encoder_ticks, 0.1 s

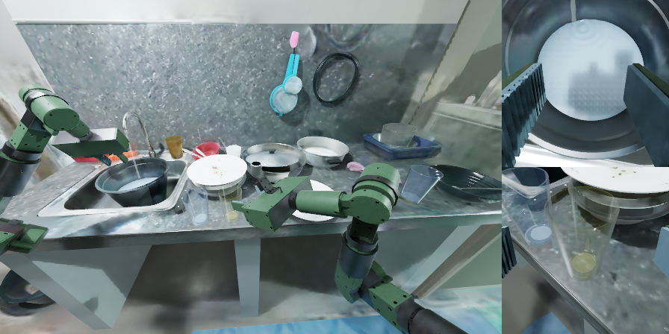R joints 147 -103 -109 -120 29 112 7, 490 13 132, 61 64 -47, 73 -69 0, 86. L joints -152 -56 121 -111 -41 120 -49, 665 489 151, 53 13 -84, 24 -97 0, 48. Torso joints 567. Base. Head 0 31. Camera 134 1 445, 85 1 -52, 1 -100 -1
3719,873,810,677,2374,3322,2133,86,315,1407,3421,787,1582,3417,1486,48,567,0,0,2048,2048,2406

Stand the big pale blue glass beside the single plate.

3720,888,849,677,2326,3325,2105,85,315,1407,3421,787,1582,3417,1486,48,567,0,0,2048,2048,2404
